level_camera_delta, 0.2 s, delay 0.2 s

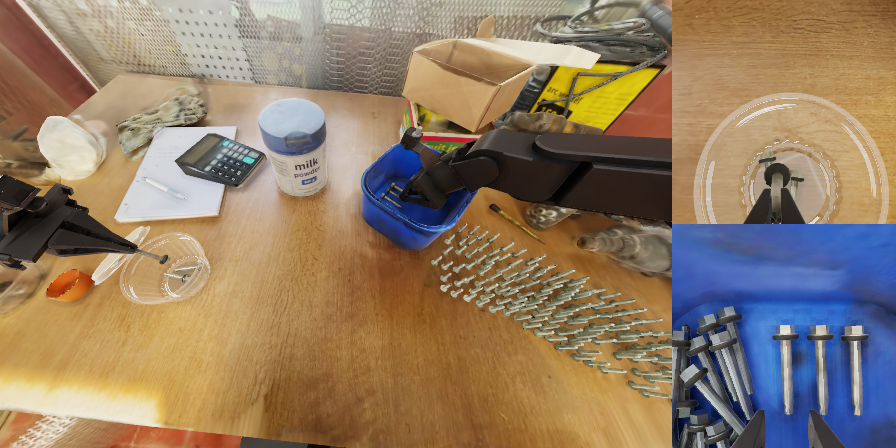R 158 353 293, -38 87 32, 65 0 76, 20. L -311 289 134, 74 68 -3, -6 2 -100, 4. Base. Camera 410, 1 85 52, 100 -1 0

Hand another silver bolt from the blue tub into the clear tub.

R497515503500495499499 L500523495500499501496 B500500500
